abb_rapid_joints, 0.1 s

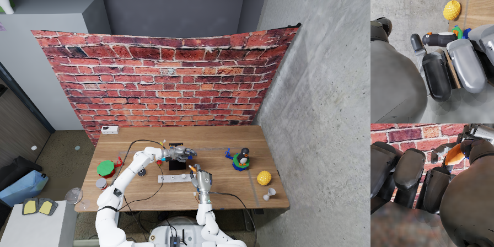R joints -71 -40 -39 -141 -44 -46 -32, 474 -89 273, 77 33 -54, -62 57 -54, 14, tips -60 -151 226, -59 -174 226, -30 -140 134, -6 -137 140, 10 -146 127. L joints 5 32 52 -81 -58 32 -33, 552 -100 309, -56 -81 16, 45 -46 -76, 30, tips -59 150 218, -58 190 219, -28 153 120, -7 157 116, 12 162 110. Camera -71 -41 1339, 65 0 -76, -2 -100 -1
T_ROB_R: MoveAbsJ [-70.9,-40.3,-39.3,-141.4,-43.7,-46.4,-32.4], vmax, fine, tool0;
T_ROB_R: g_MoveTo 13.9;
T_ROB_R: Set_thumb [-60.4,-151.0,226.1];
T_ROB_R: Set_index [-59.0,-174.2,226.0];
T_ROB_R: Set_middle [-29.5,-139.5,133.9];
T_ROB_R: Set_ring [-6.0,-137.1,139.5];
T_ROB_R: Set_little [9.7,-146.1,127.0];
T_ROB_L: MoveAbsJ [4.8,31.9,52.3,-80.8,-57.5,32.4,-33.1], vmax, fine, tool0;
T_ROB_L: g_MoveTo 30.2;
T_ROB_L: Set_thumb [-59.2,150.5,218.1];
T_ROB_L: Set_index [-58.3,190.1,218.6];
T_ROB_L: Set_middle [-28.2,153.5,119.7];
T_ROB_L: Set_ring [-7.5,157.0,116.3];
T_ROB_L: Set_little [11.8,161.6,110.1];

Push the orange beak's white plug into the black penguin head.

T_ROB_R: MoveAbsJ [-72.0,-40.2,-34.5,-139.0,-42.3,-48.9,-34.2], vmax, fine, tool0;
T_ROB_R: g_MoveTo 0.0;
T_ROB_R: Set_middle [-29.5,-139.5,134.0];
T_ROB_R: Set_little [9.7,-146.2,127.0];
T_ROB_L: g_MoveTo 33.0;
T_ROB_L: Set_thumb [-58.8,151.3,217.9];
T_ROB_L: Set_middle [-28.2,153.4,119.8];
